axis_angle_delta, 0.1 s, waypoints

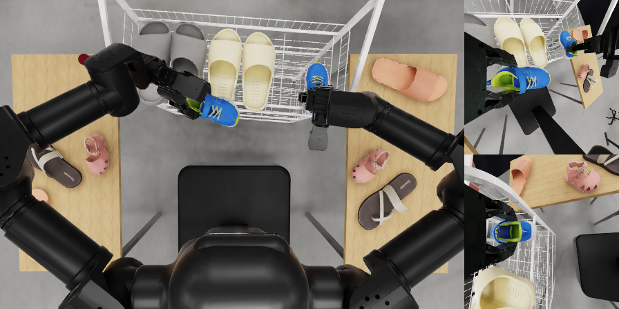R 420 -250 69, 19 -15 -97, 8 99 -14, 50. L 389 95 150, -24 -43 -87, -91 41 5, 60. Camera 301 7 1109, -6 1 -100, 1 -100 -1

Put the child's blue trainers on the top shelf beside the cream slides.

right position: 0.0 -0.1 -0.8; rotation: -0.03 0.40 -0.92 1.4; gripper: 3.4
left position: 0.0 0.1 0.0; rotation: 0.97 0.01 -0.25 0.3; gripper: 3.4
